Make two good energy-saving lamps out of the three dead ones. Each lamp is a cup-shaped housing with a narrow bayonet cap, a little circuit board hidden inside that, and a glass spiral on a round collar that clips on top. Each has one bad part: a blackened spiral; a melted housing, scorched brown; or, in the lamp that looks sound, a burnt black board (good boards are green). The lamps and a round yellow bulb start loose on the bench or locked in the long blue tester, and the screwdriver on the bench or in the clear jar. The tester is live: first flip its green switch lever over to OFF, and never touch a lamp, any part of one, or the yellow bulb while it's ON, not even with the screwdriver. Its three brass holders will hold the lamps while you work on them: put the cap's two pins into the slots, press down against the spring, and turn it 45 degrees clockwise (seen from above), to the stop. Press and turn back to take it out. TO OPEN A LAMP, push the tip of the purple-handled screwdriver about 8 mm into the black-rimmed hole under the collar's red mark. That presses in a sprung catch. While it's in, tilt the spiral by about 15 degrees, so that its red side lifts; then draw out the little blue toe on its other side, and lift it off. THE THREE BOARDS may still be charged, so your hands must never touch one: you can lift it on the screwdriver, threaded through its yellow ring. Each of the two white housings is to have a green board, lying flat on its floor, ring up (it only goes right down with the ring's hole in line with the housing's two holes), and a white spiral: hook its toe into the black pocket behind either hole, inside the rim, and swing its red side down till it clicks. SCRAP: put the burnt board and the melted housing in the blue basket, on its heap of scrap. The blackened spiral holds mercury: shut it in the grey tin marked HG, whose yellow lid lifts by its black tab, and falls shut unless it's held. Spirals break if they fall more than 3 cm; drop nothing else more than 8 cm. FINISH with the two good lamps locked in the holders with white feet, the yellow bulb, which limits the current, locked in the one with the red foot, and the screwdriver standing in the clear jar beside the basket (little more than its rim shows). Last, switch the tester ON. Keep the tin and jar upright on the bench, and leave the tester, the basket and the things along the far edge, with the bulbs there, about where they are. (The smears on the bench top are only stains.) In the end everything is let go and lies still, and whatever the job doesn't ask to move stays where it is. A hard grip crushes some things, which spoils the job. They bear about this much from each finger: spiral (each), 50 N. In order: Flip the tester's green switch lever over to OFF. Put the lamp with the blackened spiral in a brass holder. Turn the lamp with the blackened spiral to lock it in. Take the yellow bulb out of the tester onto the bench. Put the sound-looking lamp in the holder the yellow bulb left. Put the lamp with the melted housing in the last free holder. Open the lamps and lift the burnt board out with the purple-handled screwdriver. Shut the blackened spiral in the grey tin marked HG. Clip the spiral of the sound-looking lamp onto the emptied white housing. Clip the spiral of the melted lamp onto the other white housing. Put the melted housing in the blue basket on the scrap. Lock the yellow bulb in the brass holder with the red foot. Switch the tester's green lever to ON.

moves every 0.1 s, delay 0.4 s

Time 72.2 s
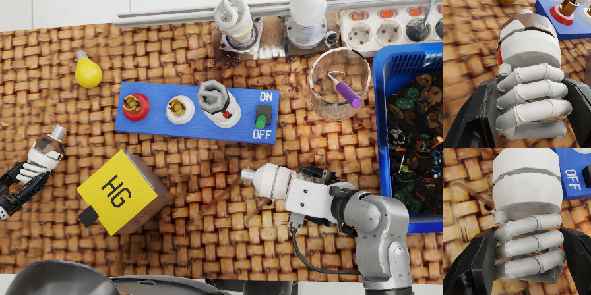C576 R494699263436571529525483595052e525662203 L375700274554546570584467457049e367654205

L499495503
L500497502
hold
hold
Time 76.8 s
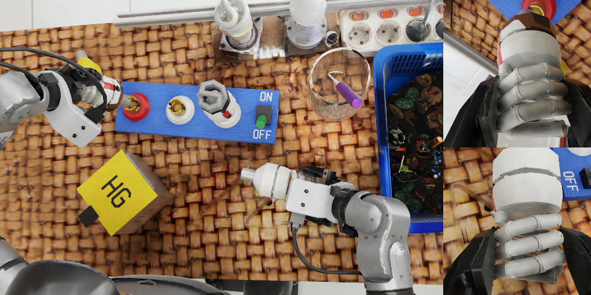C576 R494698264436571530525483595052e525661203 L412673304513593534419530449049e380644252

L509494503504510512490e509484505
L505495503504506508490e506483502
L503500502502503506490
L503505501501502503490
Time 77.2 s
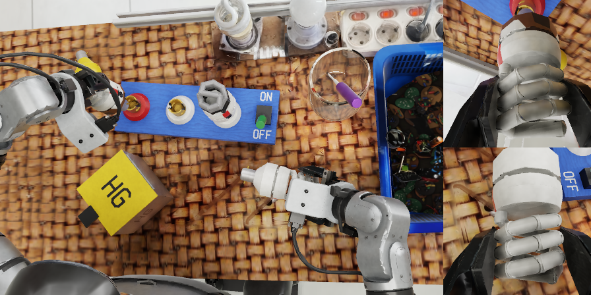C576 R494698264436571530525483595052e525661203 L413674303502594535409516462049e382641254

L505501504502503503490
L505499505503503503490
L504500505503503503490e504491501
L504499505504502503490e504489501
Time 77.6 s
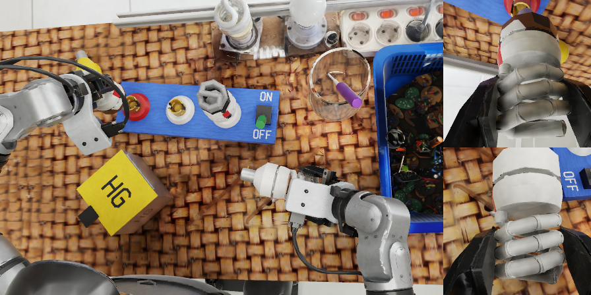C576 R494698264436571530525483595052e525661203 L415674303494593537405506471049e384637255

L503501504503502503490
L504503503502502503490
L504500505503503503490
L505499506504503504490
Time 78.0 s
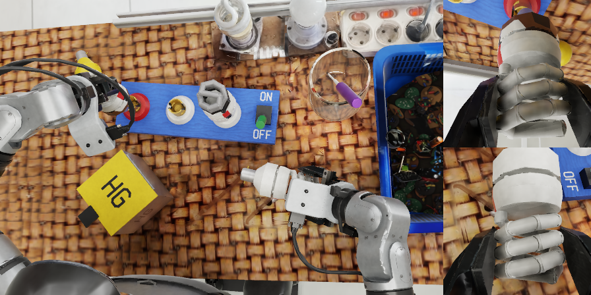C576 R494698264436571530525483595052e525661203 L416675303493592538403503475049e385636255

L504499505504503504490
L504498505503502502490
L503497505503501501490e503493501
L503496505e503493501
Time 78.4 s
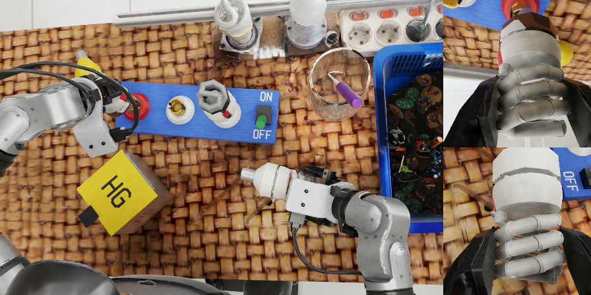C576 R494698264436571530525483595052e525661203 L417677303491592538402500478049e385635256

L501496505
L502496504
L502495504
L502495504
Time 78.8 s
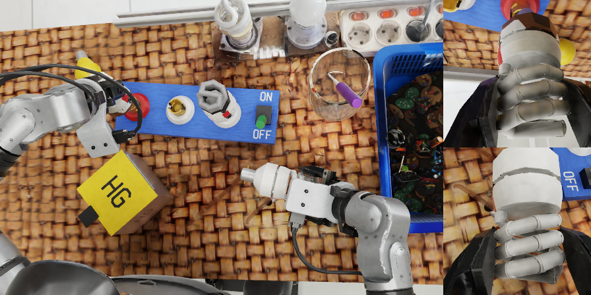C576 R494698264436571530525483595052e525661203 L417678303490591540402498481049e386635256

L501497503
L501498502
hold
hold
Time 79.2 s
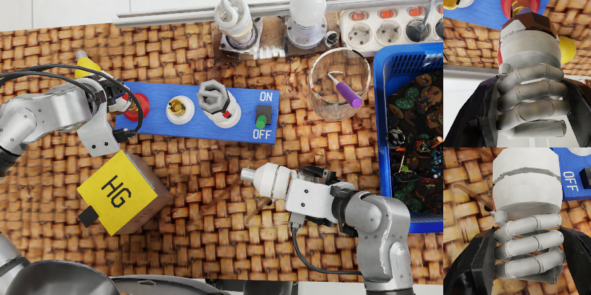C576 R494698264436571530525483595052e525661203 L417677304490591541402498481049e386634256

hold
hold
L500501500501499500490
L500503501502499499490
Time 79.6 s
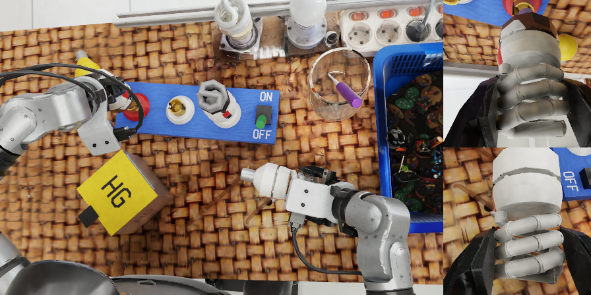C576 R494698264436571530525483595052e525661203 L418677304490590541402498480049e386633256

L500504501
L500505501502499499490
L500504501503498499490
L499504500502498499490
L499502500
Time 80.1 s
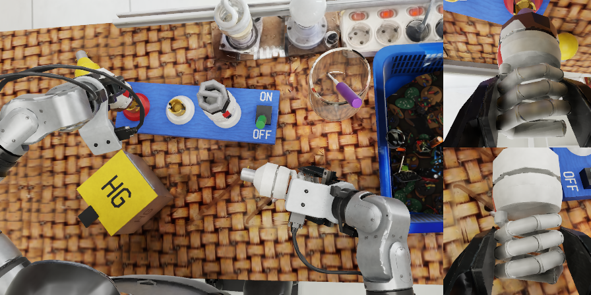C576 R494698264436571530525483595052e525661203 L418677305490590543402499480049e386634256

hold
hold
hold
hold
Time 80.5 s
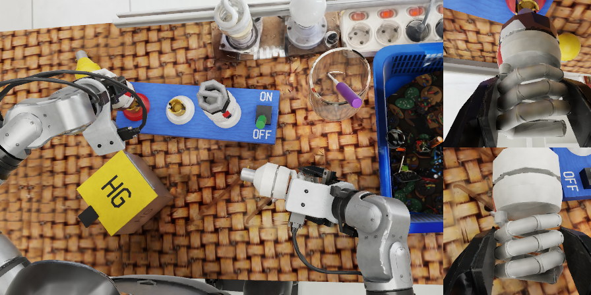C576 R494698264436571530525483595052e525661203 L418678305490589545402500478049e386634256

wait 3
L500501501
L500503501
L499504501
L500504501
L500504501
L500504500
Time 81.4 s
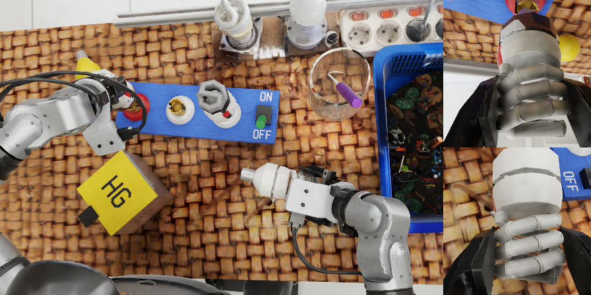C576 R494698264436571530525483595052e525661203 L418679305490589545403500478049e385635256

L500505500
L500505500
L500505500
L501506500
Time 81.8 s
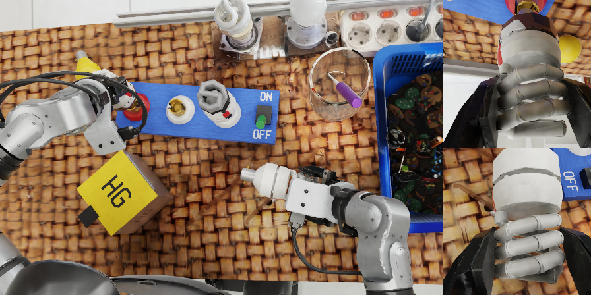C576 R494698264436571530525483595052e525661203 L418680305490589545403501477049e385635256

L501506500
L501506500
L501505500
L501505500
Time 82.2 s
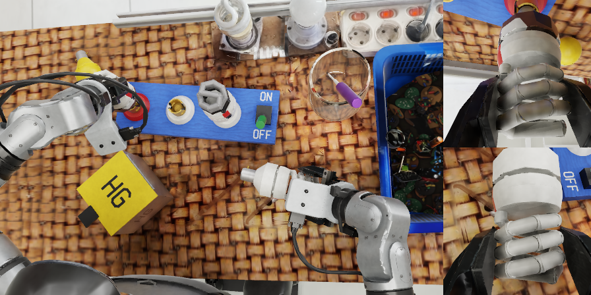C576 R494698264436571530525483595052e525661203 L417681306490589545403501477049e385636256

L501506500
L501506500
L501506500
L501504500
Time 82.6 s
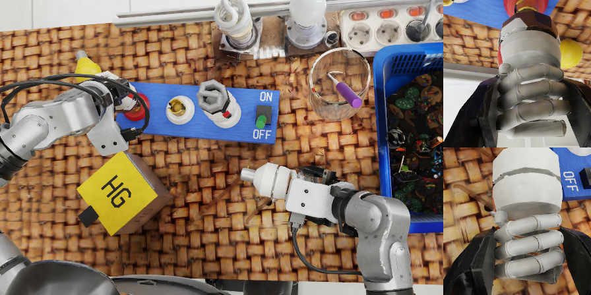C576 R494698264436571530525483595052e525661203 L418683306490589545403501477049e385637256

L501502500
hold
hold
hold
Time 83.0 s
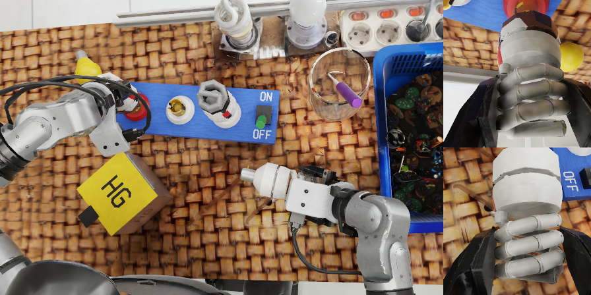C576 R494698264436571530525483595052e525661203 L418685306490589545403501477049e385637256

hold
L501502500499501500490
L500504500
L500505500
L500506500
L500507500
L500508499
L500506499
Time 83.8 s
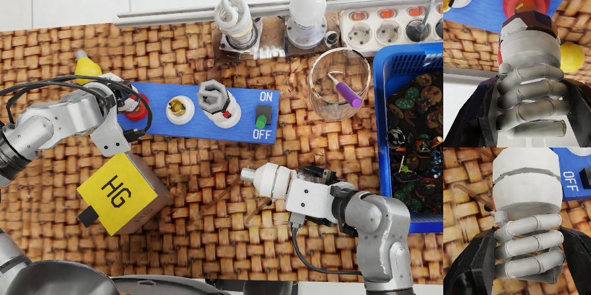C576 R494698264436571530525483595052e525661203 L418685306490589545402500478049e386637256

L500505499
L500505499
L501505499499506500490
L501505499499513500490
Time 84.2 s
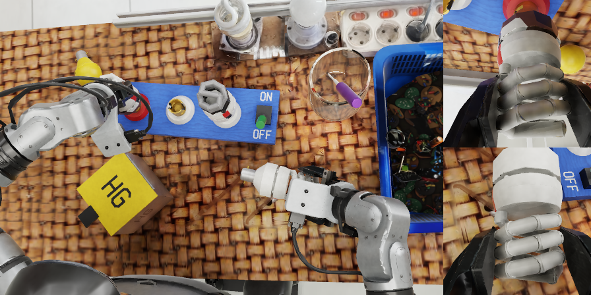C576 R494698264436571530525483595052e525661203 L418686306490589545402500478049e386638257

L501505499499519500490
L501505499499520500490
L501504498498520500490
L501504498498520500490
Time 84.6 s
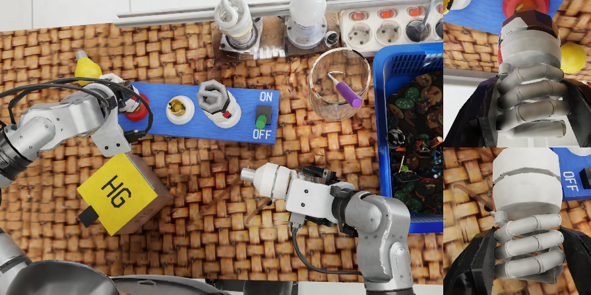C576 R494698264436571530525483595052e525661203 L418686306491589546402500482049e385638256

L500504498498520500490
L500503498499520500490
L500503497499520500490
L500503498499520501490
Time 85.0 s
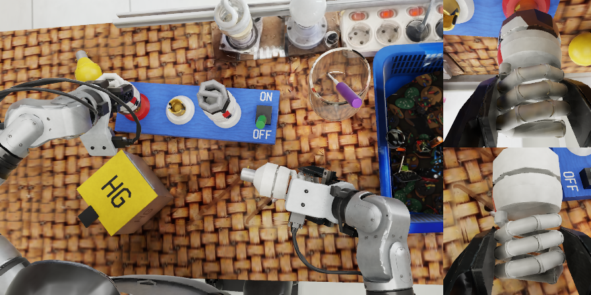C576 R494698264436571530525483595052e525661203 L418686306502589546400500505049e384636255

L500502498498520501490
L500502498498520501490
L499502498499519501490
L499501498499519501490
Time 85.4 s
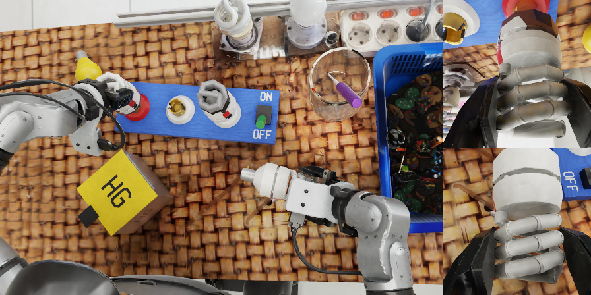C576 R494698264436571530525483595052e525661203 L419686306514588545404500529049e383635254

L499500498499511501490
L498498499499504501490
hold
hold
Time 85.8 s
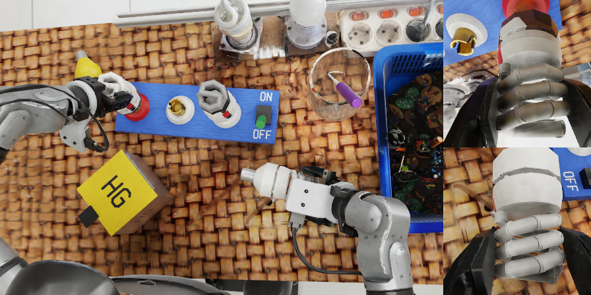C576 R494698264436571530525483595052e525661203 L419686306524589539414500551049e384635254

hold
hold
R495500503503497497490 L499500499500499500521
R489499505506494493490 L499500499500499500521
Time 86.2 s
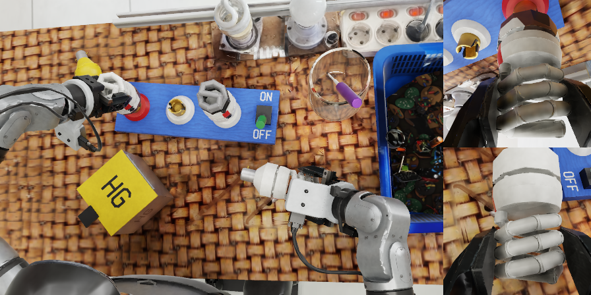C576 R494698264436571530525483595052e525661203 L419686306526589537417500556049e384634255

R485499506509491491490 L500500500500500499515
R488500504507493493490
R488500505507493493490
R487499506508492492490
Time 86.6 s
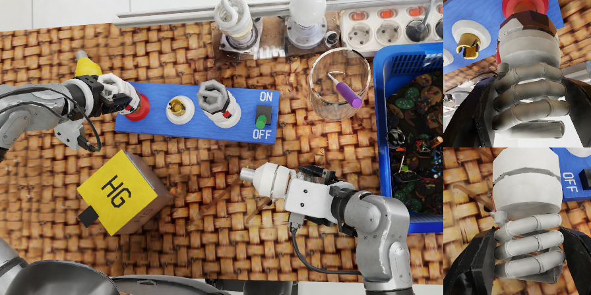C576 R493698264437571530524481595052e525661203 L419685305526589537417500556060e384634255

R484499507509491490490
R488500505507494493490
R489500504506494493490 L498496498
R489500505506494493490 L497490496
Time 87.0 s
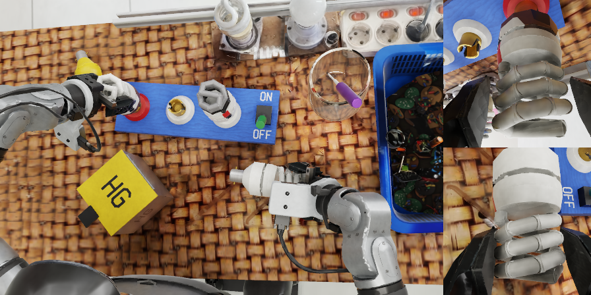C576 R489697266440574531513471595052e526661205 L419685305526589537417501556068e384634254

R487499506508492492490 L497485493
R487500505507493492490 L499485493
R488500505507493492490 L498487491
R488499506507493492490 L495488491498500501500
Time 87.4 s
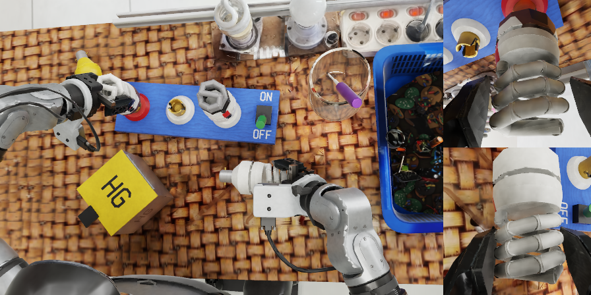C576 R484697267444576532503463593052e526661208 L418685306526589538417500556068e384634254

R488499506507493493490 L495488489
R488499505507493493490 L495488489498499501500
R492500504505495494490 L496491492
R490499505506494493490 L495497491
